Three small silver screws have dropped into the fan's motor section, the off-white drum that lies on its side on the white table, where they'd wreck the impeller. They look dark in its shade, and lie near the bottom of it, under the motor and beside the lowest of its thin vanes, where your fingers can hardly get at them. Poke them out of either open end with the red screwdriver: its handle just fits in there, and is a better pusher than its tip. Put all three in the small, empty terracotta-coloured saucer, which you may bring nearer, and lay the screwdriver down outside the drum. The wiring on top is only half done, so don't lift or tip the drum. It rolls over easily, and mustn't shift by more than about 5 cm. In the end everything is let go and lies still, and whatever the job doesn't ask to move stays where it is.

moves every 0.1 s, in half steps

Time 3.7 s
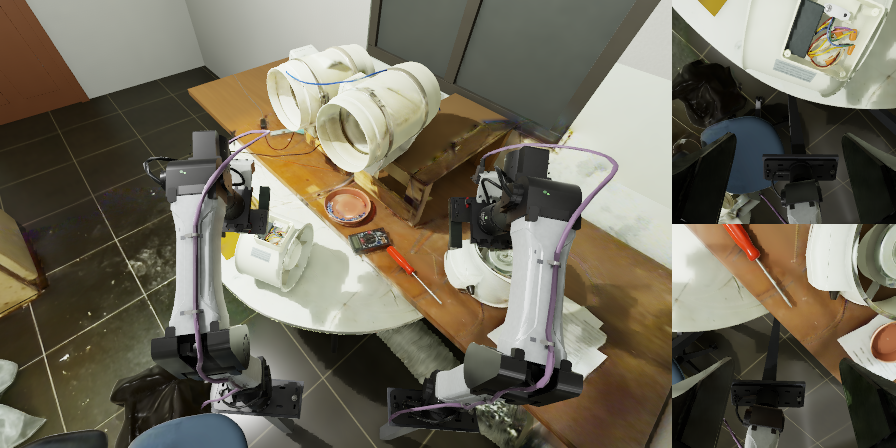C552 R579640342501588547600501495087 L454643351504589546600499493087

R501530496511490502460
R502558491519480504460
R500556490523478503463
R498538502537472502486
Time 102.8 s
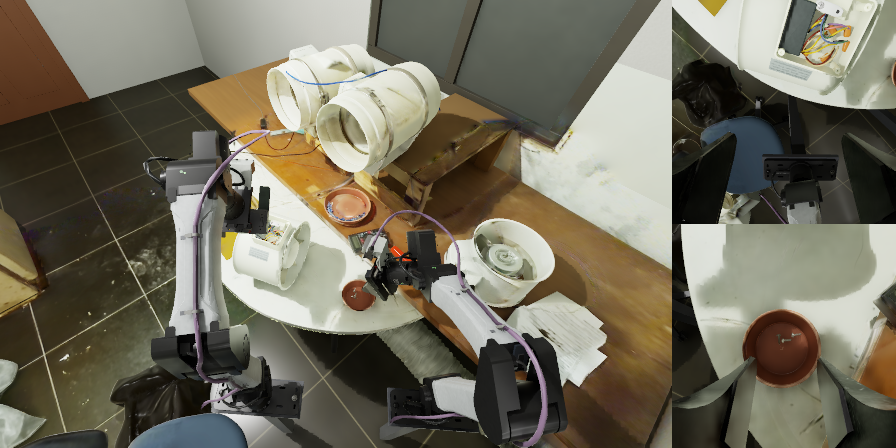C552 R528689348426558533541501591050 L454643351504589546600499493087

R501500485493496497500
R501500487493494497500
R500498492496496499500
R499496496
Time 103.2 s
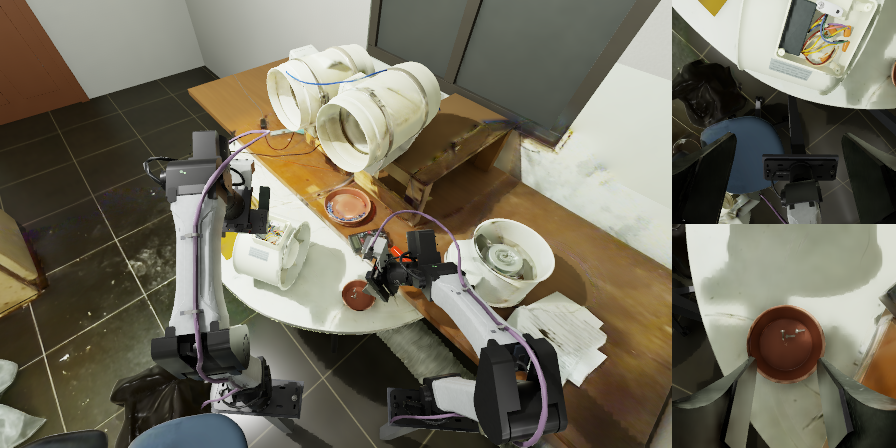C552 R528689346426560531540502592050 L454643351504589546600499493087

R499500496
hold
hold
hold
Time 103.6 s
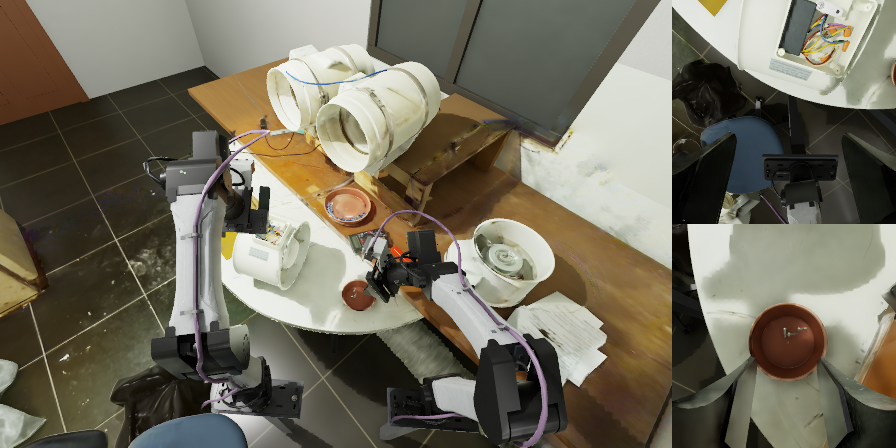C552 R528689346426560530540503592050 L454643351504589546600499493087

hold
hold
hold
hold
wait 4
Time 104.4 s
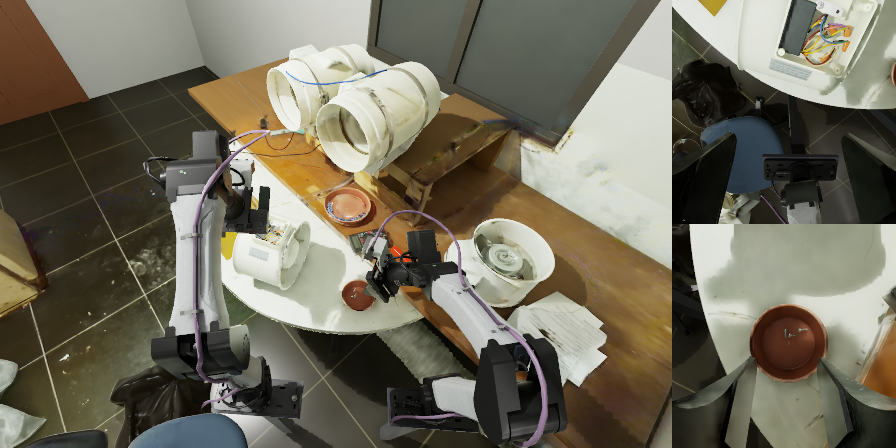C552 R528689346426560530540503592050 L454643351504589546600499493087

hold
hold
hold
hold
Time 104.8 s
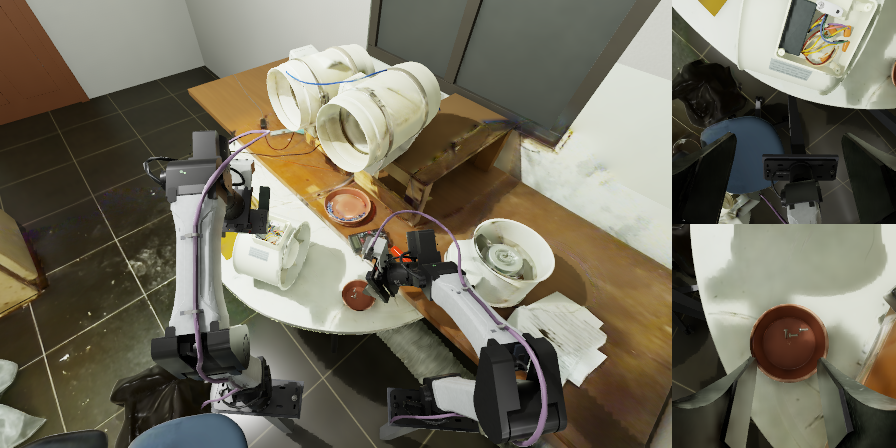C552 R528689346426560530540504592050 L454643351504589546600499493087

hold
hold
hold
hold
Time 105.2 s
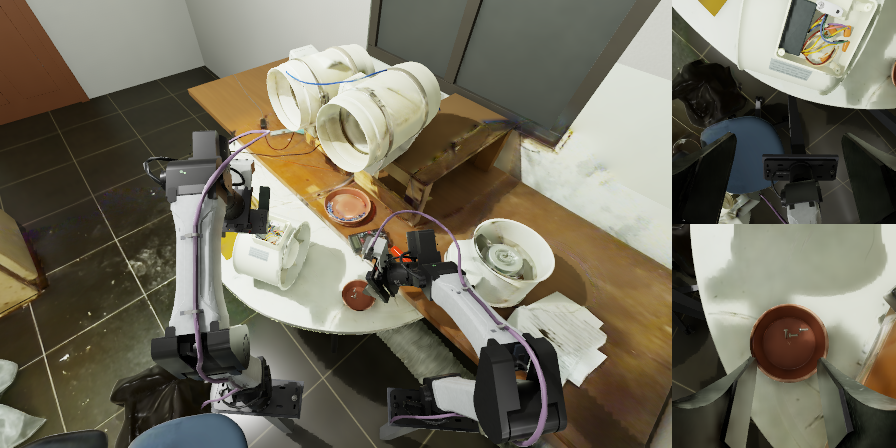C552 R528689346426560530540504592050 L454643351504589546600499493087

done
